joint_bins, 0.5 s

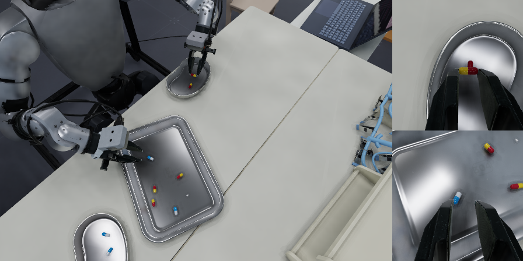R joints -12 -37 -1 -39 23 74 28, 270 -124 50, 59 48 -65, 63 -78 0, 22. L joints 8 65 8 -22 -24 26 -63, 206 178 54, 26 -66 -71, -93 -37 0, 18. Camera 503 -177 563, -28 35 -89, 77 64 1

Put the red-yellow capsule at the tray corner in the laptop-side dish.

129 130 130 125 128 128 126 64 130 128 130 131 128 125 126 40
